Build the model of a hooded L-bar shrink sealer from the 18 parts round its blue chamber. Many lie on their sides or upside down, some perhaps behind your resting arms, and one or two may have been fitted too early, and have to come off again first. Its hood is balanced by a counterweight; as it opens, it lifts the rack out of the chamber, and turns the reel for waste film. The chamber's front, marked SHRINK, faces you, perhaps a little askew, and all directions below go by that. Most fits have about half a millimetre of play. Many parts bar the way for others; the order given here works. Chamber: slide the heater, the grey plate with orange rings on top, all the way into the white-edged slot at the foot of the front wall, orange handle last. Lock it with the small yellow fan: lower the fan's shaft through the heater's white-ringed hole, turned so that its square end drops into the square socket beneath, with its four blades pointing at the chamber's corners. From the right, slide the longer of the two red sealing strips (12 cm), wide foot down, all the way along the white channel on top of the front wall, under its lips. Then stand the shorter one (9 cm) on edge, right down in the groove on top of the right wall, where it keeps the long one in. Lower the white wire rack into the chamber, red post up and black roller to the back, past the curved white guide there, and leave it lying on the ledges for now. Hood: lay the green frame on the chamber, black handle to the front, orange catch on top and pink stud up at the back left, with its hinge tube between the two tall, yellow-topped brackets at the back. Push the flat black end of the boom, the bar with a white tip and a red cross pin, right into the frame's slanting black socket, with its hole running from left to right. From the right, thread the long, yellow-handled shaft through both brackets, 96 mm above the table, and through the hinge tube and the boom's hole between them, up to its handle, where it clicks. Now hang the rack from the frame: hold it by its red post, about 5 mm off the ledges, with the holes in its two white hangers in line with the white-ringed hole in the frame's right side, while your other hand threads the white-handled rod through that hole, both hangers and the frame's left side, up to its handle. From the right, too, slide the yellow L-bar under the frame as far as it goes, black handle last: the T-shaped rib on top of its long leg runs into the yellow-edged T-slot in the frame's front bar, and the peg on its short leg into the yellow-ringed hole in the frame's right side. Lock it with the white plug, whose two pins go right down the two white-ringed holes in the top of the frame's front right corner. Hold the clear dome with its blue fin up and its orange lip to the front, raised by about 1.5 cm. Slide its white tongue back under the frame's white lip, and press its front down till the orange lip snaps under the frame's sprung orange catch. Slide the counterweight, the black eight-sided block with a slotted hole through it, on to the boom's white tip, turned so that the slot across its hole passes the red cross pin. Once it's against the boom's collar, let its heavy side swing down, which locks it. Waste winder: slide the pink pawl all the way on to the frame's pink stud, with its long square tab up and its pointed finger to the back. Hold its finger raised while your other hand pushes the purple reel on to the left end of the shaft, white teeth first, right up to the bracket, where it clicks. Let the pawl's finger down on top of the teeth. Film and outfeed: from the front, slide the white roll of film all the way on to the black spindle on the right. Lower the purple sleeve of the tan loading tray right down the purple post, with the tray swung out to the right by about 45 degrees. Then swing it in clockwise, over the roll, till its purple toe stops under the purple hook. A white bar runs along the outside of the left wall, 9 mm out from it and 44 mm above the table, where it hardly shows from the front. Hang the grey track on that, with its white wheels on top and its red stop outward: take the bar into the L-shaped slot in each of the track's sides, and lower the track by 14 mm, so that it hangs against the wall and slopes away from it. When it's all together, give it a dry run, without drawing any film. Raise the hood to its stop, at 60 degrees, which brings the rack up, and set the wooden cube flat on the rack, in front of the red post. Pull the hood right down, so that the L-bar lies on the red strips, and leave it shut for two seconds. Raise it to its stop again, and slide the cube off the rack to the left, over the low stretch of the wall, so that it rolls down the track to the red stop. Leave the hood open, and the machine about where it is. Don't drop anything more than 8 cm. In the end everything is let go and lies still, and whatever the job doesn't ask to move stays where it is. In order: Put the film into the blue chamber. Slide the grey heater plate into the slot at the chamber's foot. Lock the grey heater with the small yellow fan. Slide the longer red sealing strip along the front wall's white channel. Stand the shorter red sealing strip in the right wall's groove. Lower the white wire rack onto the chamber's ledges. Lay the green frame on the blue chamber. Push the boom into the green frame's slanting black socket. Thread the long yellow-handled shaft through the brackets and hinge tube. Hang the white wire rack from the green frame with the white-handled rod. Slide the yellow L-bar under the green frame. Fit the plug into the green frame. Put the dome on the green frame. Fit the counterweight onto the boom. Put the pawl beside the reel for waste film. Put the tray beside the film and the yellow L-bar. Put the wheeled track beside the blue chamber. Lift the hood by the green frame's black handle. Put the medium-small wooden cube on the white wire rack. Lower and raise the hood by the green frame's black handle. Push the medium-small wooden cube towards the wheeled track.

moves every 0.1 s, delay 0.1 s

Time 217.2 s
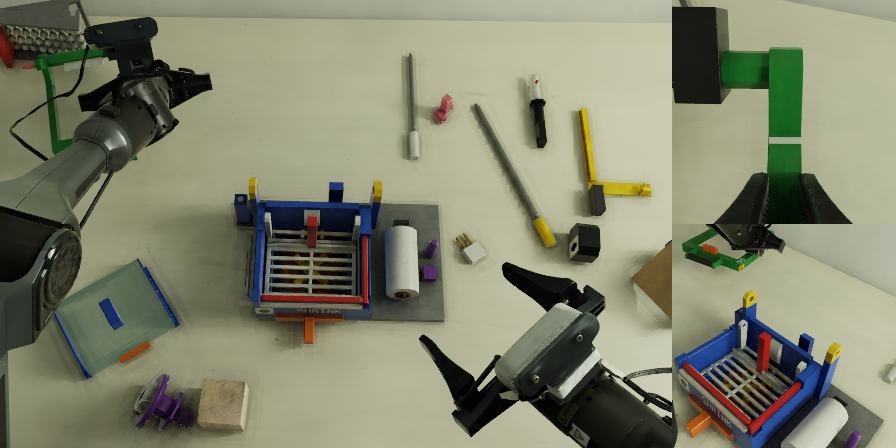C565 R540648299445538574578492562099 L445696394481570569597502525015

R527492494499511507500 L534478493503501498490
R529491492499512508500 L538475491503501498490
R520496494498509505500 L527482493
R511501497498506502500 L527483492502501498490
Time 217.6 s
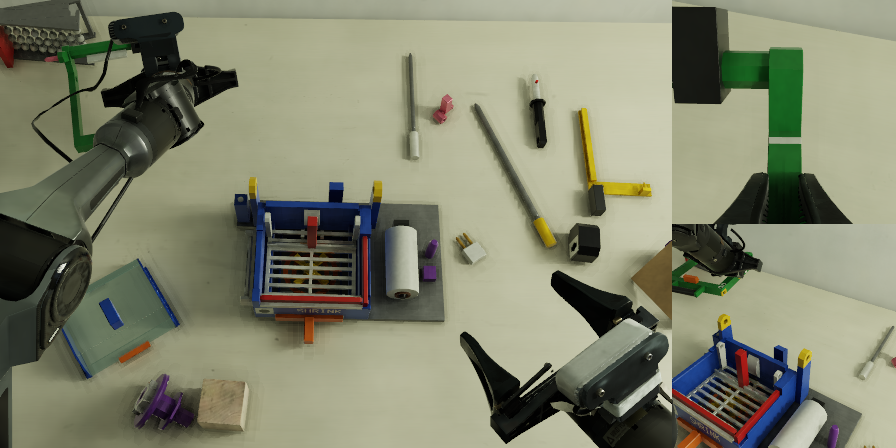C565 R548644297450533580585501552099 L456689392485568572598500521015

R505503499499503499500 L530481489502500497490
R502502499 L534478486502500497490
R501502499 L538478482502500497490
R501503500 L540480479502501497490
